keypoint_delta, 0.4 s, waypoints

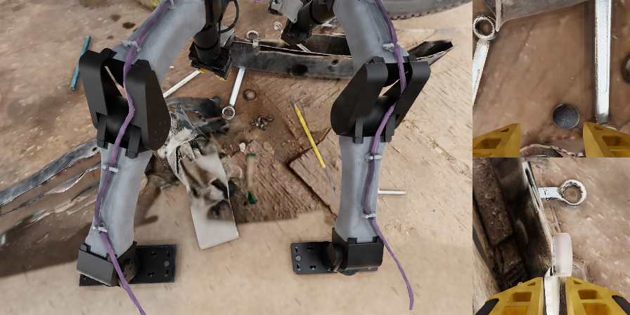R 152 468 547, -37 82 43, 36 -30 88, 12. L -54 504 436, 5 99 16, 93 1 -37, 42. Camera 584, 2 94 33, 100 -2 0

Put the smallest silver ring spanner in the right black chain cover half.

R498507505490492502486496494 L506511490496502474488502478
